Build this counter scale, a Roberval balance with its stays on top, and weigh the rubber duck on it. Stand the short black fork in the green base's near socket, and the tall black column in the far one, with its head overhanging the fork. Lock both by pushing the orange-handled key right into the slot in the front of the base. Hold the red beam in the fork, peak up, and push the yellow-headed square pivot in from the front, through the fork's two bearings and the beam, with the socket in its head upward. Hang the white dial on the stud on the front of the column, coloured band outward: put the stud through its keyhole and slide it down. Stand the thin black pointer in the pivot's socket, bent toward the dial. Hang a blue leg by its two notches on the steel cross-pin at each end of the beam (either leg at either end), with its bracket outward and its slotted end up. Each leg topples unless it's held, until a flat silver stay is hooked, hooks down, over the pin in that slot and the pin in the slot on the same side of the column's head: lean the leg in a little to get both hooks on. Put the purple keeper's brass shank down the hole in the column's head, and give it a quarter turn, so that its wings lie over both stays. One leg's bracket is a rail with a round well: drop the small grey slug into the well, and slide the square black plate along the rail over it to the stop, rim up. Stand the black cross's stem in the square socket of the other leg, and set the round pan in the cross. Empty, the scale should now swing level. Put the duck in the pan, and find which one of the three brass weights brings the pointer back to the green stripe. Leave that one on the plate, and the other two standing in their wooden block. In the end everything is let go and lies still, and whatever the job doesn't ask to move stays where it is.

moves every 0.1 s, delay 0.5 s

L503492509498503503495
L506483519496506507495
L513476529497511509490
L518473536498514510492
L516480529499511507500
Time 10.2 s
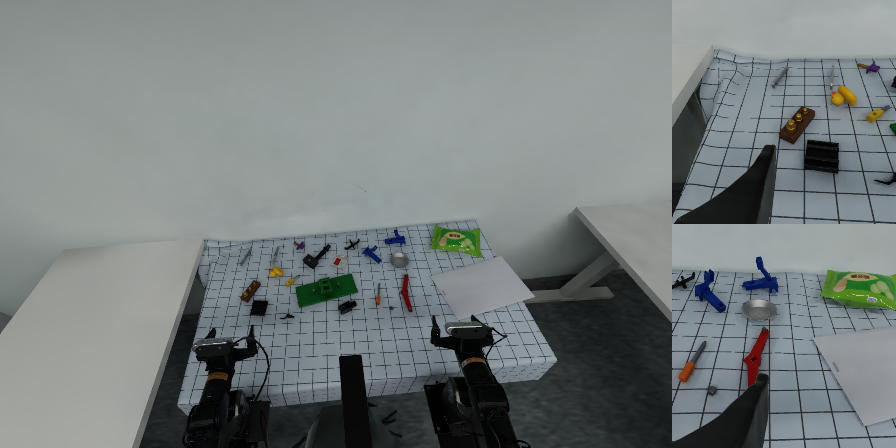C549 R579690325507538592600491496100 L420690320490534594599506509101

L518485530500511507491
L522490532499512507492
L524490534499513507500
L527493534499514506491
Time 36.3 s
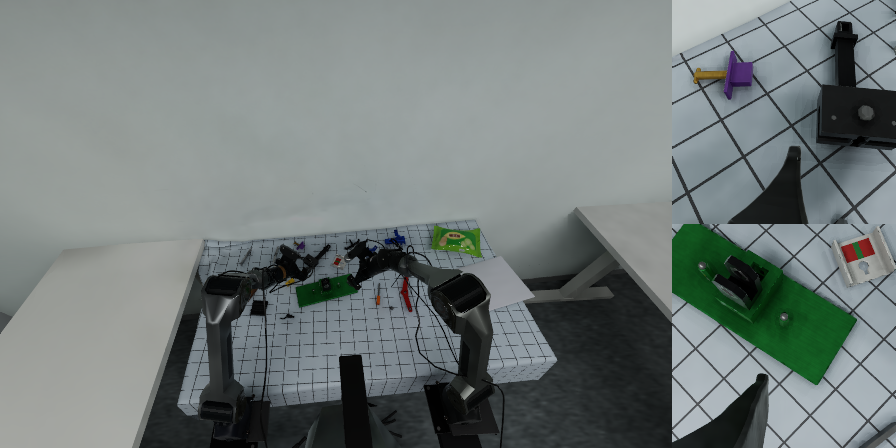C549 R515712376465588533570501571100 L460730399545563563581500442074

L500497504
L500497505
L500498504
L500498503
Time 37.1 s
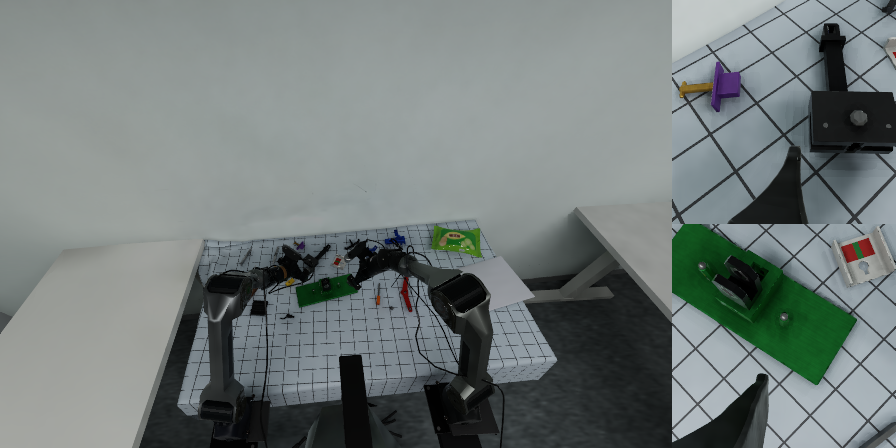C549 R515712376465588533570501571100 L461730400548562562578501438074

L505505504
L508509508
L509511508
L509510507
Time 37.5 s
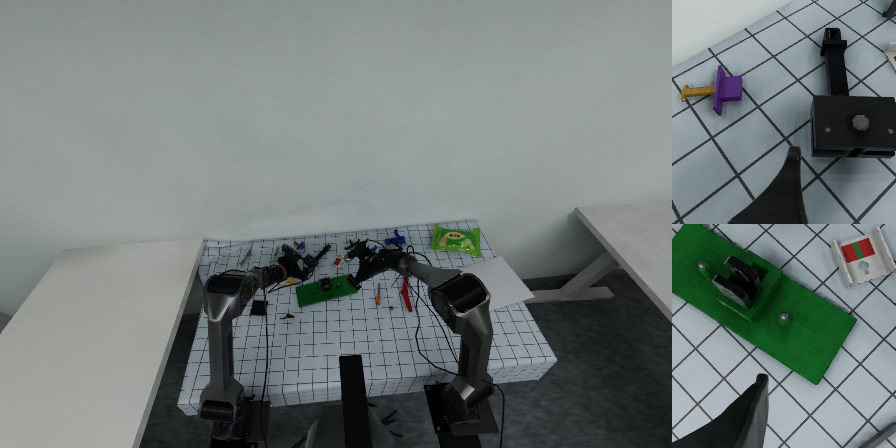C549 R515712376465588533570501571100 L461730400548561562579501438074

L509508506500499501500
L509507505
L507507505
L506507504
L505508504
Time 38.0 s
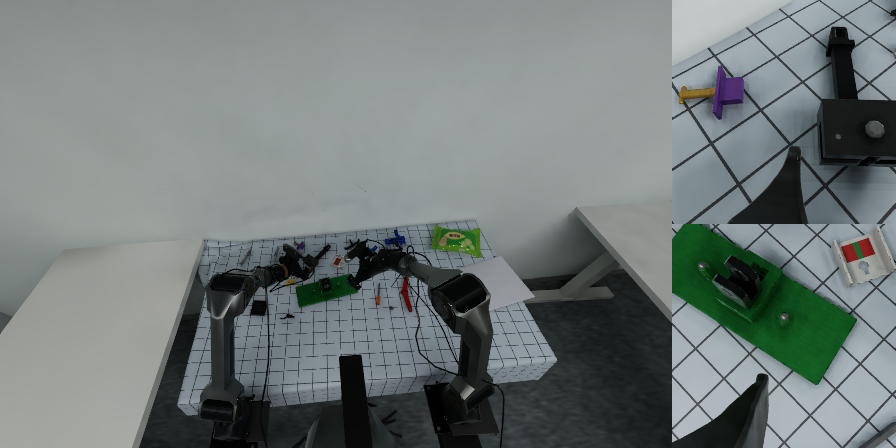C549 R515712376465588533570501571100 L463733403549561562579500438074

L505507505
L504506503500500502488
L503504501499500502488
L502503499499500502493
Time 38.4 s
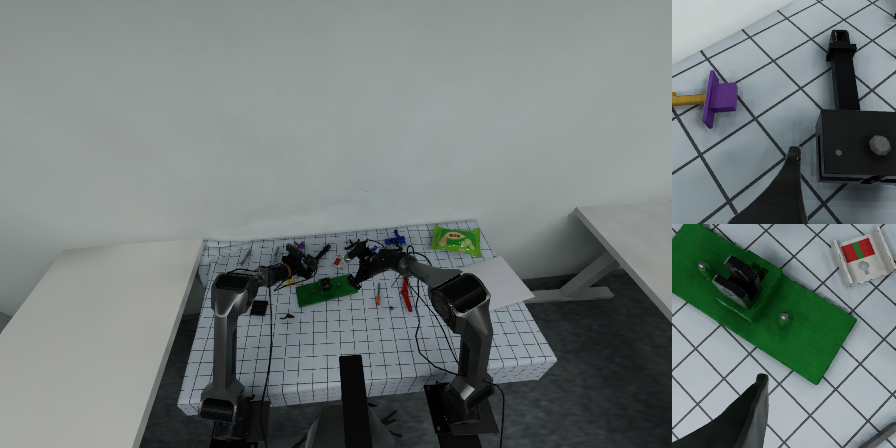C549 R515712376465588533570501571100 L465735405549561563579500439074

L501502499
L501502499
L501502499
L501502499500500502493
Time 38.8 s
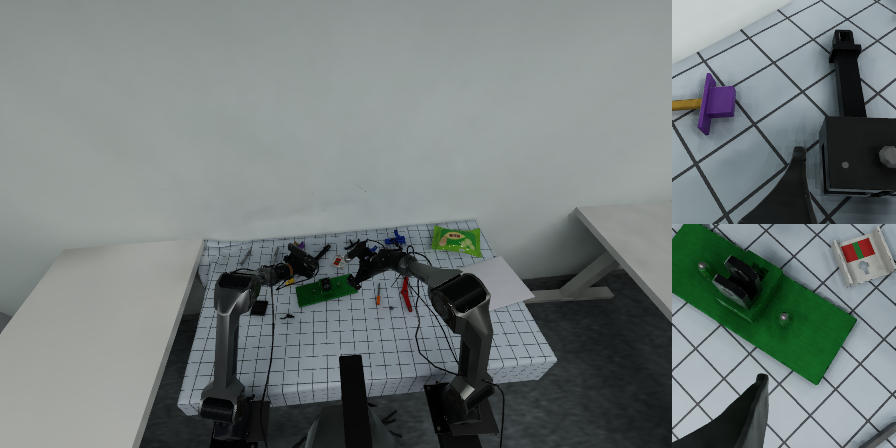C549 R515712376465588533570501571100 L466736406548561563579500439063

L501501499500500501493
hold
hold
hold
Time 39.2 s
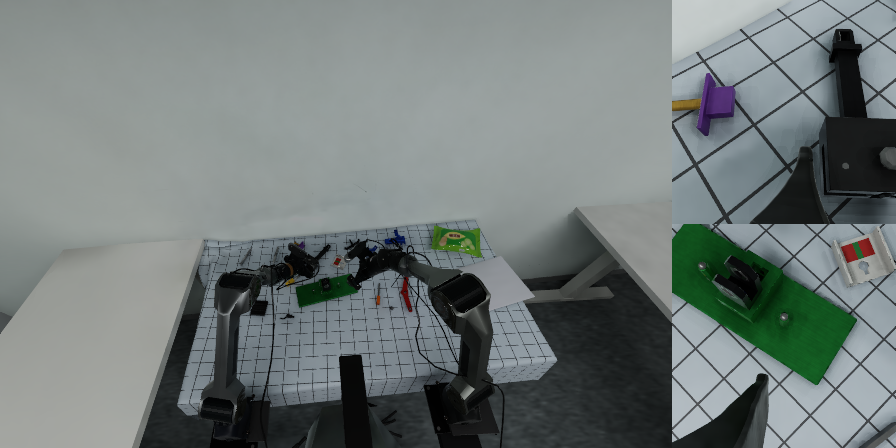C549 R515712376465588533570501571100 L466737406548561563579501439062

hold
L499500500500499500460
L499500500500499500460
L499500500500500500460
